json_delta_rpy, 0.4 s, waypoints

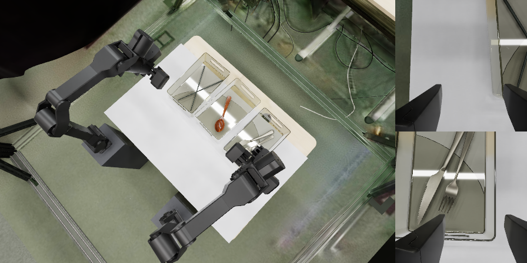R 377 -279 194, 46 0 -89, 0 -100 1, 43. L 378 230 193, 46 0 -89, 0 -100 0, 45. Camera 207 -166 983, 14 13 -98, 70 -71 0

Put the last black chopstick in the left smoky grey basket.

{"right": {"position": {"x": -0.1, "y": 0.0, "z": -0.1}, "grip": 0.52}, "left": {"position": {"x": -2.2, "y": 2.5, "z": 2.0}, "rotation": {"roll": 0.1, "pitch": -0.4, "yaw": 0.3}}}
